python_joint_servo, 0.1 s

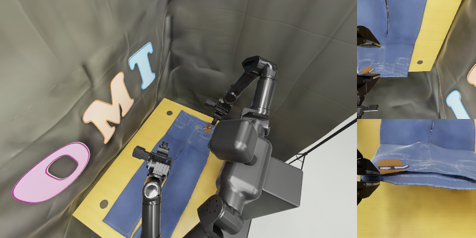R joints 16 -126 42 -131 -120 10 -2, 225 -405 214, 14 19 -97, 0 -98 -19, 9. L joints -40 55 -36 -133 159 18 64, 384 44 457, 33 -68 -65, -1 -70 72, 44. Camera 118 365 1309, 27 -50 -82, -88 -48 0
right.servo_j([0.286, -2.198, 0.729, -2.279, -2.097, 0.182, -0.040])
right.gripper.move(0.009)
left.servo_j([-0.692, 0.957, -0.635, -2.318, 2.770, 0.321, 1.121])
left.gripper.move(0.044)

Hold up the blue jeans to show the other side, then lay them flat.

right.servo_j([0.412, -2.080, 0.679, -2.149, -2.009, 0.172, -0.130])
right.gripper.move(0.000)
left.servo_j([-0.598, 1.107, -0.550, -2.372, 2.781, 0.369, 1.111])
left.gripper.move(0.045)
